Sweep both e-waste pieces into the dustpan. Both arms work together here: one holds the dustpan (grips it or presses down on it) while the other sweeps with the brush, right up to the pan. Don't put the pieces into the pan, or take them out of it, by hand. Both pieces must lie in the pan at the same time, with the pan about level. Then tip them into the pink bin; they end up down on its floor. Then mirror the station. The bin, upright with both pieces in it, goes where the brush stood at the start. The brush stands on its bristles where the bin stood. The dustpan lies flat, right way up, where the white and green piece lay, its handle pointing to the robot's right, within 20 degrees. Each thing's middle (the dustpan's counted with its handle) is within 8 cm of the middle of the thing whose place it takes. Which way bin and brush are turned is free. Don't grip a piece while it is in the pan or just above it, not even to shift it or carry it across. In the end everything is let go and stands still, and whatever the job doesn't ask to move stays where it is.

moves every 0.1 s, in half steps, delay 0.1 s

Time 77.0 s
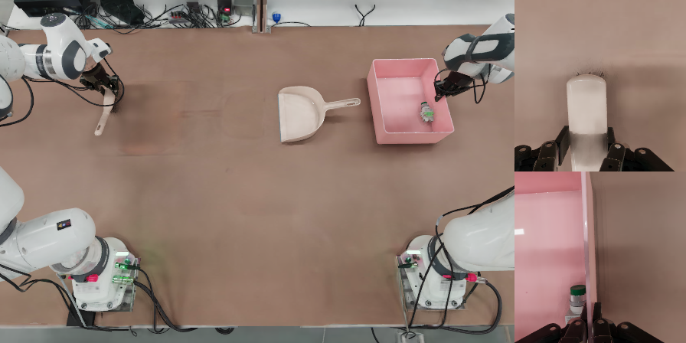C569 R663746416495600499600505502004e641610324 L351752423500600501600500503039e354618325

R500504512 L499508503
R500504512
R500504512
R500504512 L499502496
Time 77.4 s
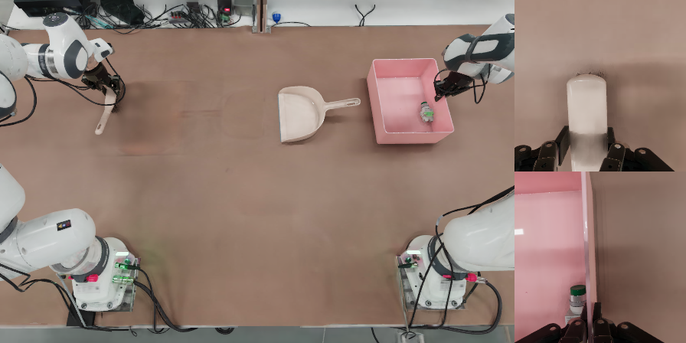C569 R663746416495600499600505502004e641610324 L351753424500600501600500502039e354620326

R501504509
R501502509
R502500506
R502498506
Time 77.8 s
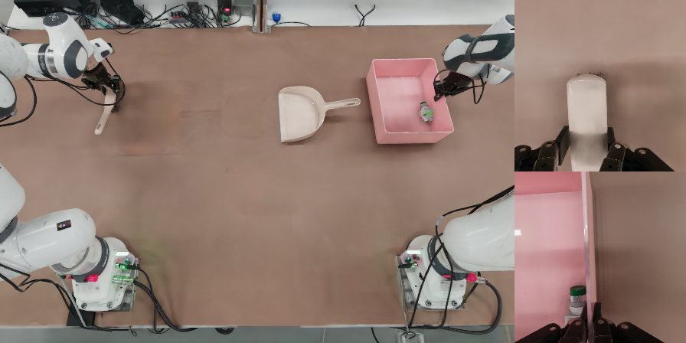C569 R663747417494600500600506503004e641611324 L351753424500600501600500502039e354620326

R502498506
R502498506
R502498506
R502498506
R502498506
R502498506
R502498503
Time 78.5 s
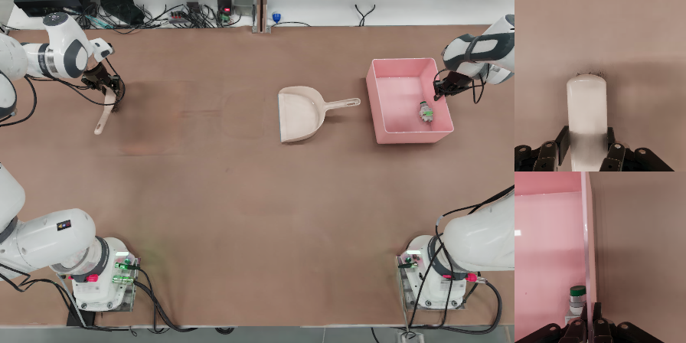C569 R663747417494600500600506503004e641611324 L351753424500600500600500502039e354620326

hold
hold
hold
hold
R502498499499500498540 L502500499500500500537
